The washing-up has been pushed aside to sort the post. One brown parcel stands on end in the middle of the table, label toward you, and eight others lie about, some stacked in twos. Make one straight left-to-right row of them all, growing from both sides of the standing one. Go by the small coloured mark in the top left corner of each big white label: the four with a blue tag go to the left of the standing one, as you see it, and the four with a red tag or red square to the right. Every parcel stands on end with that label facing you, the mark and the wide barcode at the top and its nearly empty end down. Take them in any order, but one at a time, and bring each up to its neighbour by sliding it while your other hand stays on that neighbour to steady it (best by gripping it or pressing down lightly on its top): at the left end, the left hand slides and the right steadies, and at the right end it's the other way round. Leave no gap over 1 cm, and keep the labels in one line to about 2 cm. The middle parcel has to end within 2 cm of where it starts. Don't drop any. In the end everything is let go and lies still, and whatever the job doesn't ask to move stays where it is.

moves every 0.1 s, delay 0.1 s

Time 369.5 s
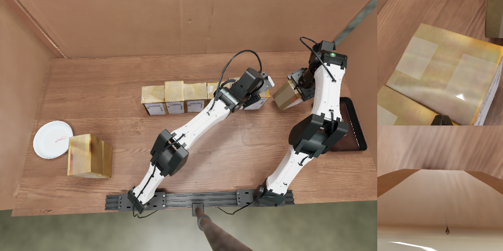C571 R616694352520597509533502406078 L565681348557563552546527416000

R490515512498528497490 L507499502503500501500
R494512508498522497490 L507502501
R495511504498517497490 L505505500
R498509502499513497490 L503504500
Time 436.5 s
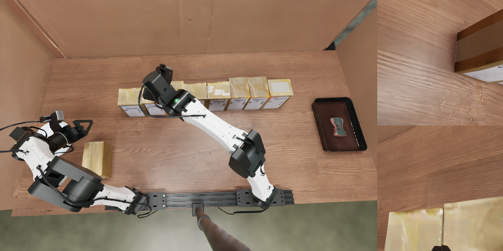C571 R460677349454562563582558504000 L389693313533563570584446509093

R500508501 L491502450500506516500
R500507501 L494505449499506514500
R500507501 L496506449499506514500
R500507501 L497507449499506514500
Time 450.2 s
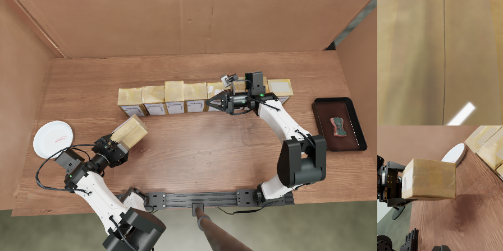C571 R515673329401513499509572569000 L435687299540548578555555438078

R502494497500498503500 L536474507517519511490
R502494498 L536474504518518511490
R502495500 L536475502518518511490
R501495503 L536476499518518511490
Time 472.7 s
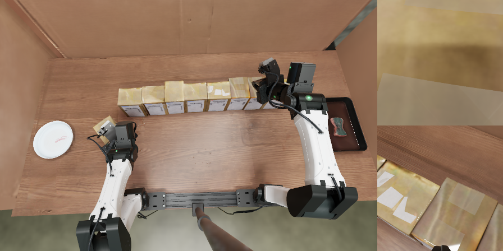C571 R559665344460565565586502551000 L418706305447576538565507575093

L501488517492502480500
L498491520492502480500
L494494522492503480500
L492497523492503481500
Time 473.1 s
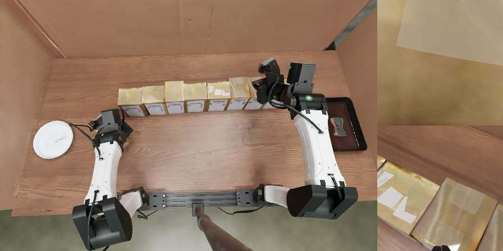C571 R559665344460565565586502551000 L416705308463590523564506577093

L493498523494504484500
L493497521496504487500
L495497517499504490500
L497498514501503493500
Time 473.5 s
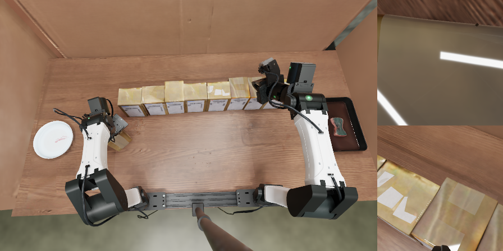C571 R559665344460565565586502551000 L413707312476596514565505576093

L498499512502503495500
L497499511502502496500
L496499511502502497500
L496498511503502497500
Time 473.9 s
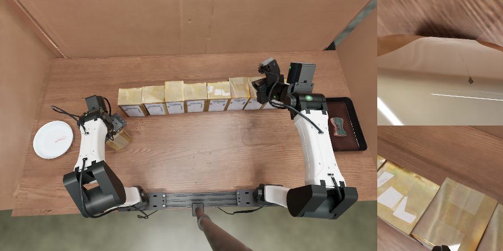C571 R559665344460565565586502551000 L413710313479597512566505575093

L496496511503502498500
L497495510503501498500
L497494510503501499500
L497494509504501499500
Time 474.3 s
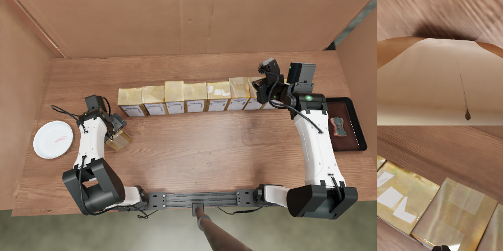C571 R559665344460565565586502551000 L413710313480597512566504575093

L497493509504501499500
L497493509503501499500
L498494508503501499500
L499496505
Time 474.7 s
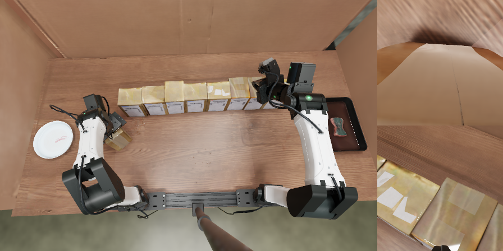C571 R559665344460565565586502551000 L411709315480597514567503574093

hold
hold
hold
hold
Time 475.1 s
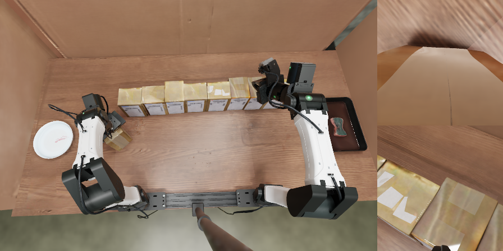C571 R559665344460565565586502551000 L412709315481597515567502574093

hold
hold
R486501500500499499500 L500500500500500500474
R471502500500497498500 L500500500500500500474
R461503500500495497500 L500493500500500500486
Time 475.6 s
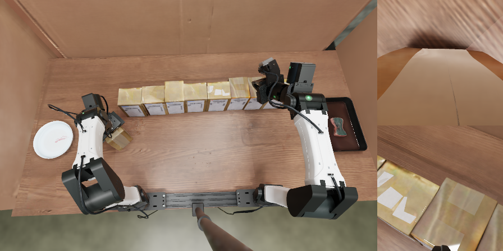C571 R556665345460564565585501552000 L412709315482597515567501574080

R457504499499495496500 L500487500500500500489
R459505501499496496500 L500481500500500500489
R459502502501497496500 L500479500500500501489
R460498504502497496500 L492473503501495500490
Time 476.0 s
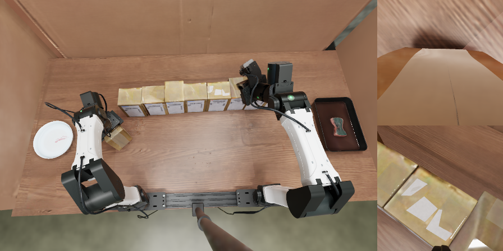C571 R542668344457567560581499559000 L412705315483597514567502574080

R460496504503497496500 L485467505501491500490
R460494505504497496500 L473471511501484499490
R459494504504497496500 L467482513499479498490
R458493504504497496500 L465490516498476499490
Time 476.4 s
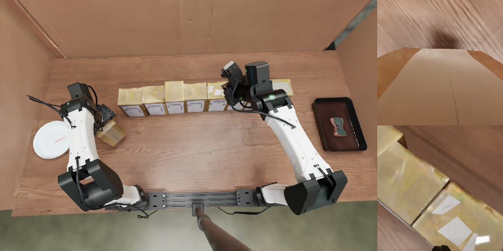C571 R528669344456569557576495564000 L404694319482598512559501581080

R458493504504498497500 L467491519498475501490
R458494504504498497500 L470491525499474503490
R458494503504498497500 L471493528500473505490
R458494503505498498500 L475501530500471505490
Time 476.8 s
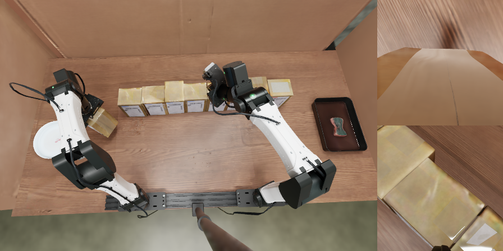C571 R514671343455570555572492569000 L395692329481598507539501592080

R458494502505498498500 L479506531501470504490
R458495501505498498500 L491509533500472503490
R457495501505498498500 L500508535500474502490
R457495501505498499500 L514510534500478502490
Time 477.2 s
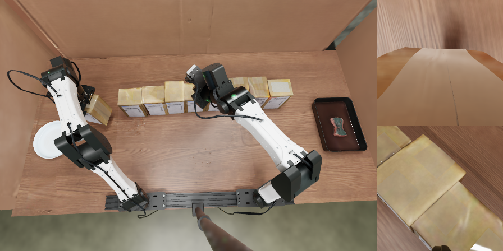C571 R500672343454570554568488572000 L389694340479598501513502599080

R456495501505498499500 L522512532500481502490
R457494501505498499500 L520518519499486502490
R456494500506498499500 L513523511499489503490
R456494500506498499500 L506523501498493503490
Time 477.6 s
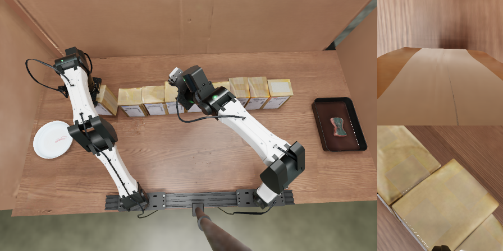C571 R486674343453570554564484575000 L395698350479598501500499600080

R456495499506497499500 L504524494496495502490
R456495499507498500500 L503518492496497502490
R456496497507498500500 L502509492497498503490
R455495497507498500500 L502501493498498503490
